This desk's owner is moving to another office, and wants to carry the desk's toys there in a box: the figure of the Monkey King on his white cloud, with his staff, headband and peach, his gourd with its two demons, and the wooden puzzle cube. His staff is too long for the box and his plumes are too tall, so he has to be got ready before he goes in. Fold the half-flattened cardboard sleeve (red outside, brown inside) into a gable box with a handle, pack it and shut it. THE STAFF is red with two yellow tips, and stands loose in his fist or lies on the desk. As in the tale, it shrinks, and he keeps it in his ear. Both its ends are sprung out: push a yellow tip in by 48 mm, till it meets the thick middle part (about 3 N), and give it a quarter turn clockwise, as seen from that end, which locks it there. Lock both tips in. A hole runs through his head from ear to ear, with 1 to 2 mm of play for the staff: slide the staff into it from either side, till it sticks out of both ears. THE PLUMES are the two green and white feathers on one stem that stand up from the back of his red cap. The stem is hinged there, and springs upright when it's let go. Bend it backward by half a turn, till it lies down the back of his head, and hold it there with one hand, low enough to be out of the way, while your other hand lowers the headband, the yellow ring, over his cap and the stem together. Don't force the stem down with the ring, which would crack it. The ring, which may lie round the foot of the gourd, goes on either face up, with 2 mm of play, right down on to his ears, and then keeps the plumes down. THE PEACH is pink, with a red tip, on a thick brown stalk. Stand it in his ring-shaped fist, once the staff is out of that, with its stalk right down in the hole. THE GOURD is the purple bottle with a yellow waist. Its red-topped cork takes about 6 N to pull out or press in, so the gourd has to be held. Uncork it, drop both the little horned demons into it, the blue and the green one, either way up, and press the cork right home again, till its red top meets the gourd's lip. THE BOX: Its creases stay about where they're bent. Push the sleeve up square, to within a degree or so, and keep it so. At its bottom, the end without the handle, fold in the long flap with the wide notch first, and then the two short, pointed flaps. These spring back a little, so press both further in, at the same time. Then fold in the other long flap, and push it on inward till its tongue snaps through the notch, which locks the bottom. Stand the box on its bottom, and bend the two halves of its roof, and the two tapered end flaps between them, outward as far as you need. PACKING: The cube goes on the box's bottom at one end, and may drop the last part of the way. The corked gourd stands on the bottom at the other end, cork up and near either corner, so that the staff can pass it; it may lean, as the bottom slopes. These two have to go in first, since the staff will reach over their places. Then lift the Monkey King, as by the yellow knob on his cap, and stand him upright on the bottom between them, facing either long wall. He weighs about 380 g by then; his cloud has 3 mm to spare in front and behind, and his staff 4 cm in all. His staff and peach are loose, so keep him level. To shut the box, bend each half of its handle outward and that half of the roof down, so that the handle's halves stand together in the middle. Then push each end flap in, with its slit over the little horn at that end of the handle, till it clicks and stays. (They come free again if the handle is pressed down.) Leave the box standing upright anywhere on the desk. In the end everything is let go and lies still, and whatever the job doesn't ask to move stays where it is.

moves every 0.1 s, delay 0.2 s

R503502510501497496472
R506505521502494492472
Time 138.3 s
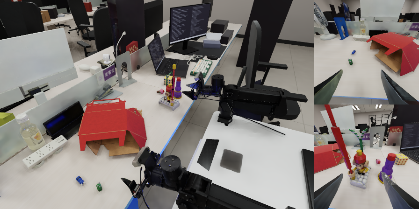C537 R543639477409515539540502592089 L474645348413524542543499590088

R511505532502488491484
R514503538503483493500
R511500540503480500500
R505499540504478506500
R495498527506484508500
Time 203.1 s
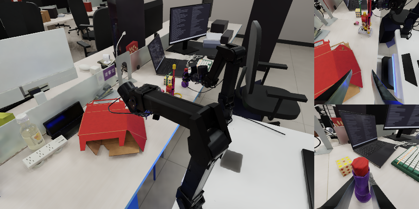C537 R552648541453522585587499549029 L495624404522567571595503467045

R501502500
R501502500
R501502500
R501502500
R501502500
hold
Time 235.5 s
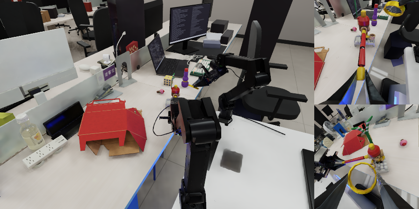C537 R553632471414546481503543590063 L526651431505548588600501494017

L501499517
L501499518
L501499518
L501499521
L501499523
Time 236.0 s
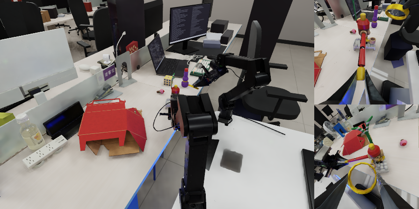C537 R553632472414546481503543590063 L527651438505548588600501494017

L501499524
L500499525
L500499526
L500499526
L500499524
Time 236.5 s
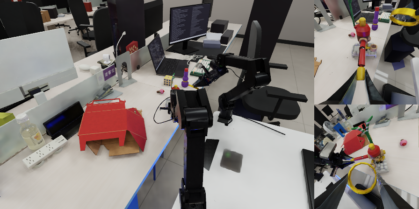C537 R553632471414546481503543590063 L527651450505548588600501494017

L500499523
L500500517
L500500512
L500499506
L499499502
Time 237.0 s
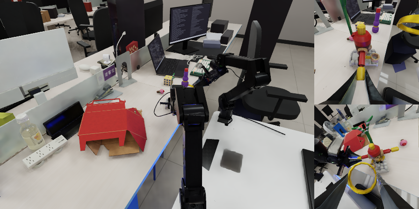C537 R553632471414546481503543590063 L528651460505548588600501494017

hold
hold
L499499501500499500520
L499499501500499500520
L499499486500500500517
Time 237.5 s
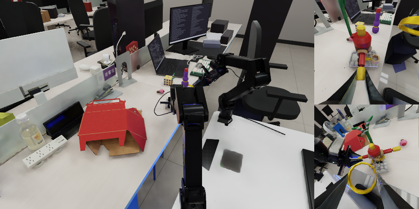C537 R553632471414546481503543590063 L528651461505548588600501494018

L499500471
L498479475503500500500
L498457489507501500500
L498445514510502500500
L498447533509502499500
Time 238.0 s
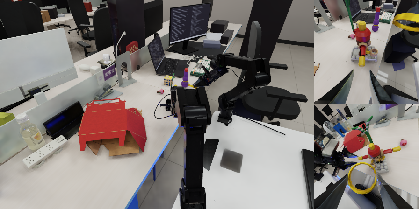C537 R553632471414546481503543590063 L527647454504547588600501494036

L498464544508502499500
L499484545506502499500
L499501531504502500500
L500503519503501500500
L500499509
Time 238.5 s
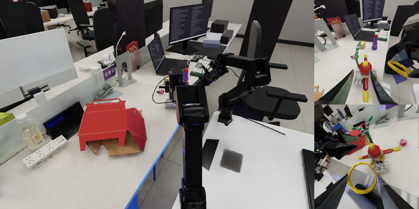C537 R553632471414546481503543590063 L527629471507533594600501492036

L500496504
L500497501
hold
hold
hold
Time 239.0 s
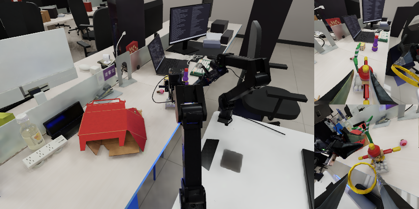C537 R553632471414546481503543590063 L526630474507531595600501492036

hold
hold
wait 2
L500502506500501500464
L500503511500501500464
L499506517499501499478
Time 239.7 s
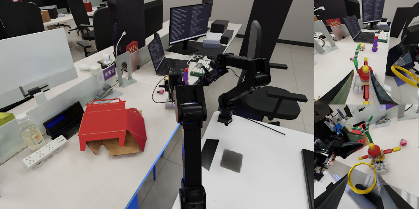C537 R553632471414546481503543590063 L527629475507530595600501492029

L498508522
L490506515498500493500
L483504505497500487500
L476502500497501483500
L476504500496502481500
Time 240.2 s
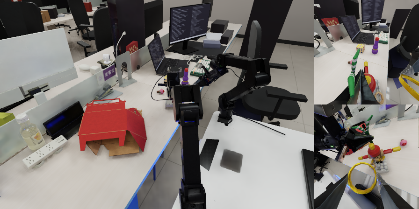C537 R553632471414546481503543590063 L525631482511530595599496490000

L481512500495504481500
L485518499494505481500
L489523499494506482500
L492525499494507483500
L499525499494508484500
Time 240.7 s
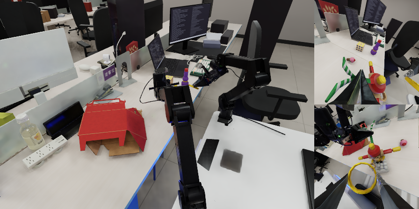C537 R553632471414546481503543590063 L515634483523530593594469487000

L504524499493508484500
R489496503506499495490 L510522498492510484500
R478493506512499490490 L513522498491511483500
R461487516523500481490 L518520497489512483500
R449485523529502474490 L520518496489512484500
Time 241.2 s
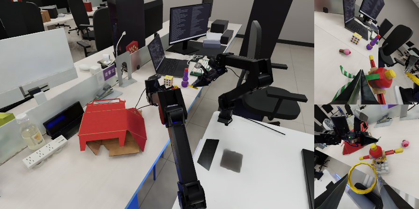C537 R550630471416550480500539592063 L515644483541530586581445480000

R451497525528505477490 L518512495491509488500
R461513522523507481490 L515508495493507492500
R478520515513506489490 L510504497495504496500
R487516511507504497490 L507502497497503498500
R495511509504503500490 L505502498498502498500
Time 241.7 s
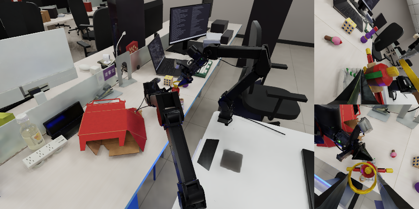C537 R531630475437578499503504600063 L520649482557530577567429478000

R497509506503502500490 L505502498
R498504506503502501490 L505502498
R499502505503502501490 L504501498
R499500505503502500490 L504501498
R499499505503502500490 L503501498
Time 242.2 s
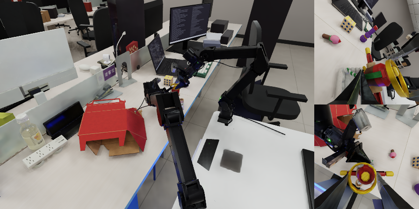C537 R529634477439579502505501600063 L521649482558530576566428478000

R500499505 L502501499
R500499506
R499499504
R499499503
hold
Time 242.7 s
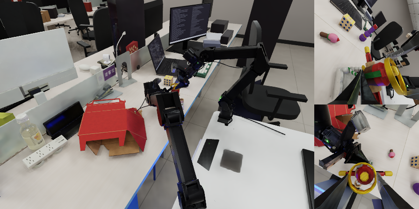C537 R528634477439579504506500600063 L522650482559531575565428478000

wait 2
R500501501
R500503501
R499506501
R499510500500499501490
R500511500
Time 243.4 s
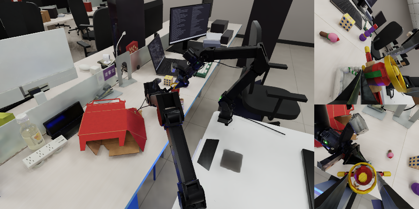C537 R528634478438578505507499600063 L522650482559531575565428478000

R500511499
R499510499
R499510499
R500511498
R500512498
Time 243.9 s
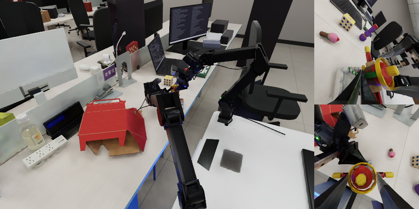C537 R528639479438578506507498600063 L522650482559531575565428478000

R500509498
R499506498
R499503498
R500503498
R500502498
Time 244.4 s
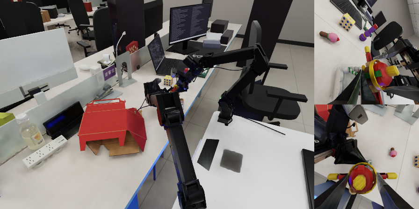C537 R528642479438578506507498600063 L522650482559531575565428478000

R500502498
R500502498
R500502498
R500501498
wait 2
R501501499500500499517
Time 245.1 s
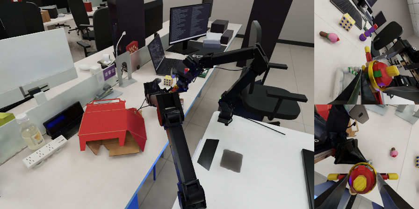C537 R528643478437578505507499600063 L522650482559531575565428478000

R501501500500500499517
R501501500500500499515
hold
R509485500 L493497498
R517470500 L486494497
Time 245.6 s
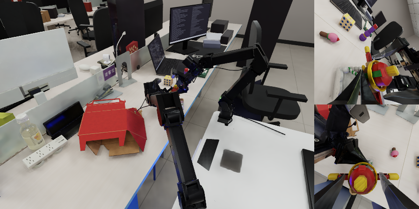C537 R528643478438578505506499600078 L522650482559531575565428478000

R516466502496506499500 L481485494
R512474503490512497500 L478477492
R502487509481525494500 L483478494
R492495514474535493500 L489482496
R488501519472542492500 L494491498
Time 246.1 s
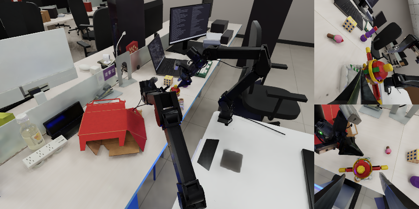C537 R532631480440579506516505599078 L516646479559531574565426480000

R487502521473544492500 L497495499
R487504521474546492500 L497496500
R486505522474548491500 L497495500
R487508522476549491500 L497495501
R487509522477550491500 L498496501
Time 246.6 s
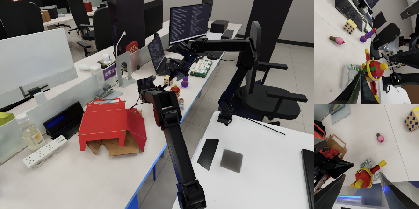C537 R525631488453588505571535561078 L514644479559531574565426479000

R488512522479551491500 L499497500
R488513522481551491500
R490516522483552490500
R490517522484552490500
R491520522486553490500
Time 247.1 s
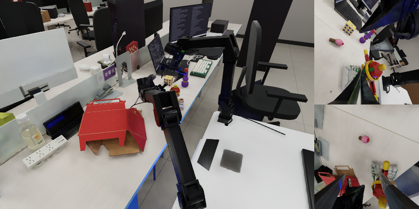C537 R518637498469595503593532483078 L514642479559531575565427478000

R492521522487554490500
R494523521489554489500
R495524520491554489500
R498526519493552488500
R499526518495551488500
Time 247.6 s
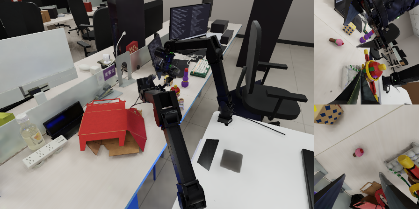C537 R511647508485599501554509416078 L514643479559531575565427478000

R502520513497539491500
R504513509499529493500
R504505505500515496500
R505501502500507497500
R505500501500503497500
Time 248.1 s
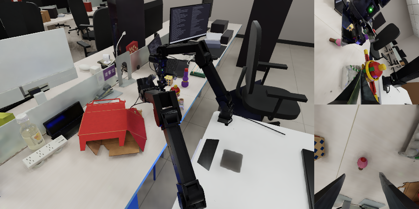C537 R509656514497600500498500400078 L514643479559531575565427478000

R505500501
R505500501
R505500501
R504500501
hold
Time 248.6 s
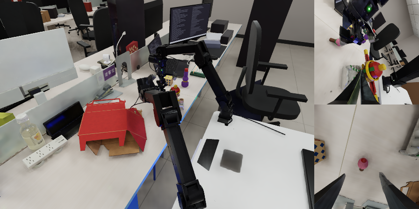C537 R509657514498600500494500400078 L514643479559531575565427478000

hold
hold
hold
R500509500500500500477
R499518500500500500477
R499527501500501500487
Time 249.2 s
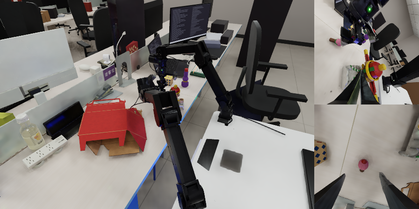C537 R510657515500600500493500400074 L514643479559531575565427478000

R498531502
R498525502
R497516502
R497506502
R499502500
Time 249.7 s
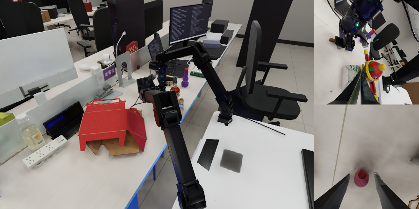C537 R510668514501600499492499400056 L514643479559531575565427478000

hold
hold
hold
hold
R500500500500500501460
R500500500500500501460
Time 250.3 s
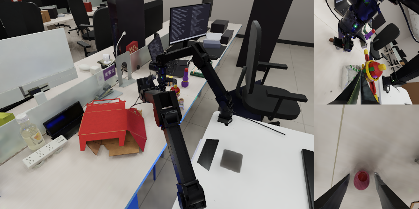C537 R510669515500600499492499400056 L514643479559531575565427478000

R499499500500500501460
R499498500500500501469
R499498500500500501469
R499498500500500501469
hold
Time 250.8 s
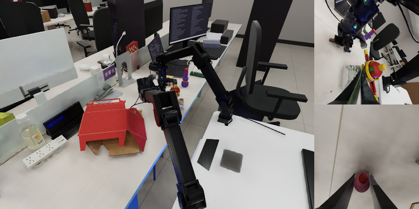C537 R510670515500600500492500400032 L514643479559531575565427478000

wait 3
R500493500
R500487500
R502476499
R505470497
R511465493501498499490
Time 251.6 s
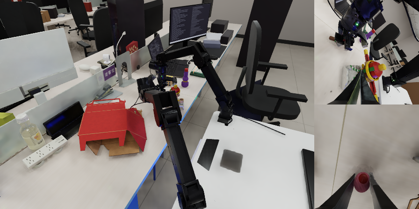C537 R510666515499600500492500400032 L514642479559531575565427478000

R516463491502495499490
R522458487508482498490
R525455484514469497490
R525454480518459496490
R525456479520456496490
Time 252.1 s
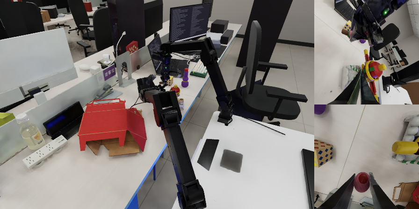C537 R516648511498600506505506400032 L514642479559531575565427478000

R526460478522456495490
R524462478524456495490
R523466476525457493490
R522469475526458492490
R521474474527460492490
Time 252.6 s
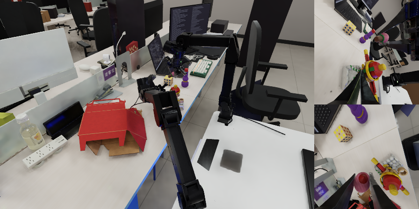C537 R528627498489594533565532431032 L514642479559531575565427478000

R520477475528461492490
R518483475530463491490
R516488475532465491490
R513496476533467490490
R510500477534469491490
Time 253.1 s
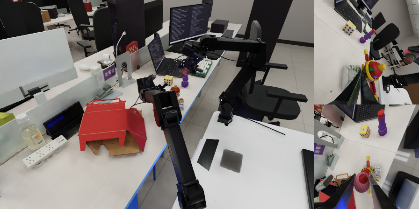C537 R539617483469577556593538499032 L514642479559531575565427478000

R505510480536471490490
R502517482538473491490
R494531488539476491490
R488540492540478492490
R484535497528486496490
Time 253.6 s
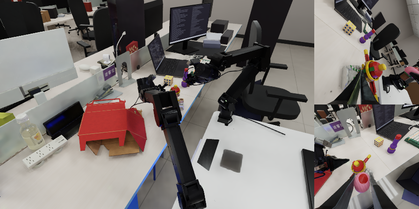C537 R544624472448551568581506558032 L514642479559531575565427478000

R483524500515494500490
R485515503506499503490
R489514503503500502490
R491509501
R493506500
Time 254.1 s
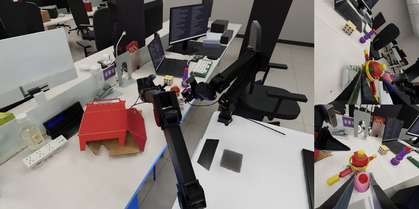C537 R539641471439533572570480569032 L514642479559531575565427478000

R496502500
R497500500
R498499500
hold
hold
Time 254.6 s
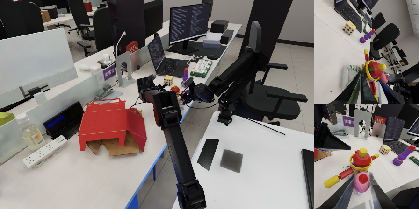C537 R537643472438532572570480569032 L514642479559531575565427478000

L495497494
L490492488
L486490476506500512500
L485491467511500524500
L496504466518499537500
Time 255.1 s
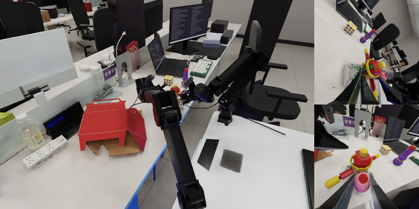C537 R537643472438532572570481569032 L512641475558531575566428479000

L506517468522499545500
L517530469524500549500
L522534469525500551500
L521532471525499549500
L519528472525498548500
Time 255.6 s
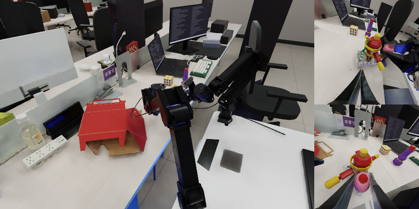C537 R537643472438532572570481569032 L514649457537538584593484466000

L510516481520498537500
L504506489515499526500
L499502496509499513500
L499504498503499506500
L500503500
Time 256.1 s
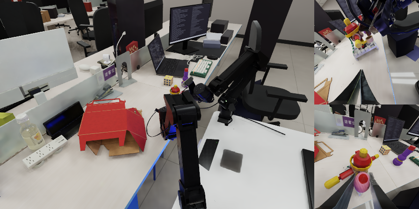C537 R537643472438532572570481569032 L521659446518527594584546470000

L501504500
L501504500
L500504500
L500504500
L500503500
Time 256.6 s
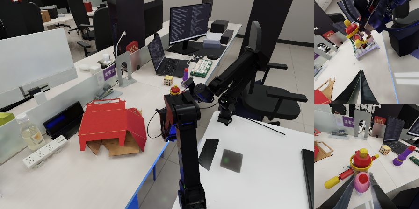C537 R537643472438532572570480569032 L521659446517526595582549472000

hold
hold
hold
R499501500499501502490
R498502501497501504490
R498503502496502505490
